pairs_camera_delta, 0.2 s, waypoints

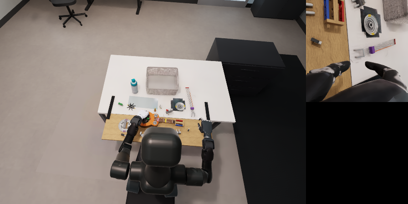R 373 162 1207, -29 -18 94, 14 -98 -14, 23, tips -16 95 167, -16 143 177, -33 104 137, -39 104 115, -53 104 115. L -50 151 1350, 42 64 65, 42 -76 49, 15, tips 42 112 146, 41 157 144, 50 116 106, 63 116 91, 86 113 82. Camera 1286, 2 -52 -86

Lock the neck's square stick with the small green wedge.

R: position x=+0 y=+0 z=+0 rotation rx=+0.0 ry=+0.0 rz=+0.0 grip=+6 thumb thumb_x=+0 thumb_y=+0 thumb_z=+0 index index_x=+0 index_y=-1 index_z=+0 | L: position x=+1 y=+0 z=+2 rotation rx=-1.0 ry=+1.1 rz=-1.7 grip=-15 thumb thumb_x=+0 thumb_y=-1 thumb_z=+0 index index_x=+0 index_y=+0 index_z=+0 little little_x=+0 little_y=+0 little_z=+0
